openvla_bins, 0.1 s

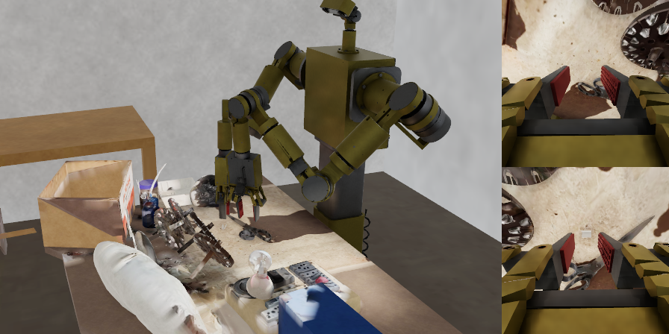R -87 150 1925, -2 96 28, 24 -27 93, 33. L -7 141 1730, 8 87 49, -91 -14 40, 43. Camera 862, 0 -94 -34

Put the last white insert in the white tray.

128 135 130 127 128 128 106 128 128 128 128 128 128 134
